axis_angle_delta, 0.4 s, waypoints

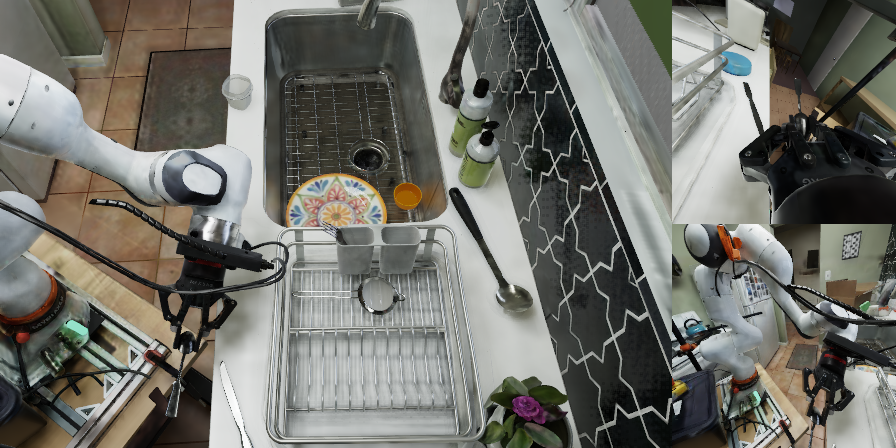R 389 85 94, 32 -87 -37, -81 -46 37, 31. Camera 752 -11 965, -27 43 -86, 84 54 0

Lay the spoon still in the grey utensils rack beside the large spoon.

position: 1.7 0.4 1.9; rotation: 0.66 -0.16 0.74 17.8; gripper: 0.0
